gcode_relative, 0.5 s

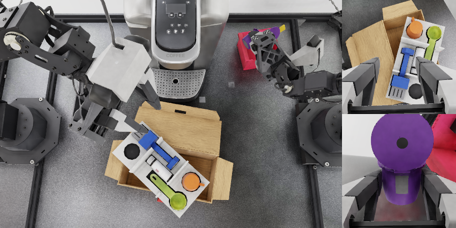R 246 -220 140, 87 26 -41, -28 -41 -87, 40. L -52 47 397, -29 -58 -76, -90 43 2, 39. Camera -165 1 815, 27 2 -96, 1 -100 -2

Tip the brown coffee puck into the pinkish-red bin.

T1 G91 G1 X17.0 Y-12.1 Z-11.3 A2.9 B2.1 C-5.7 S29.9
T2 G91 G1 X0.0 Y0.0 Z0.0 A0.0 B0.0 C0.0 S40.1
